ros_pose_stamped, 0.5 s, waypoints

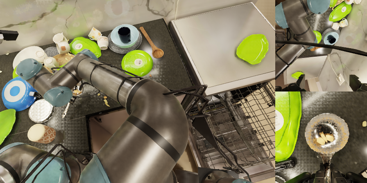R 318 406 49, 0 0 -100, -28 -96 0, 12. L 320 302 560, 61 -39 -69, 76 55 36, 88. Camera 77 -10 771, 41 10 -91, 11 -99 -6
right_pose: {position: {x: 0.3182, y: 0.4064, z: 0.0490}, orientation: {x: 0.990, y: -0.141, z: -0.001, w: 0.001}}
right_gripper: {position: 0.0122}
left_pose: {position: {x: 0.3205, y: 0.3023, z: 0.5597}, orientation: {x: 0.477, y: 0.786, z: -0.012, w: 0.394}}
left_gripper: {position: 0.0876}

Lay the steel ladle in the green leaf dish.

right_pose: {position: {x: 0.4751, y: 0.2429, z: 0.0713}, orientation: {x: 0.980, y: -0.197, z: -0.002, w: 0.038}}
right_gripper: {position: 0.0002}
left_pose: {position: {x: 0.3205, y: 0.3023, z: 0.5596}, orientation: {x: 0.477, y: 0.786, z: -0.012, w: 0.394}}
